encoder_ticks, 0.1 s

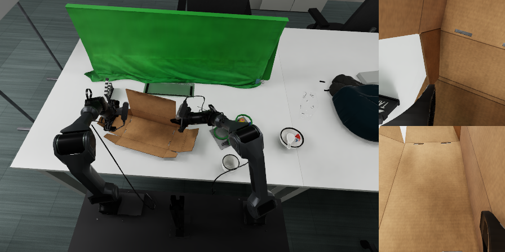R joints 29 128 -81 -90 -41 60, 397 80 64, 18 84 -52, 98 -22 -1, 3. L joints 12 99 -63 -7 40 107, 375 364 79, 33 2 -94, -94 -1 -33, 99. Camera -167 -20 934, 52 2 -85, 7 -100 2
2373,3504,1124,1022,1586,2730,3,2181,3170,1334,1972,2507,3266,99

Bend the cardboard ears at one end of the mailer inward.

2373,3504,1124,1022,1586,2730,0,2177,3216,1252,1973,2571,3290,100
